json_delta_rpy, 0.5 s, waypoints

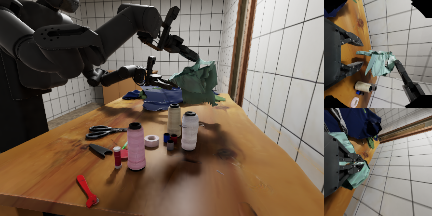R 645 71 300, 76 51 -41, 55 -83 0, 9. L 548 182 153, 87 -46 -20, -47 -88 -1, 64. Camera 568 -727 296, -9 96 -28, 100 10 1

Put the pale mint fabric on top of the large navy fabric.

{"right": {"position": {"x": 0.1, "y": -0.1, "z": 0.1}, "grip": 0.00}, "left": {"position": {"x": 69.5, "y": -37.4, "z": -17.8}, "rotation": {"roll": -1.0, "pitch": -1.2, "yaw": -0.2}, "grip": 0.60}}
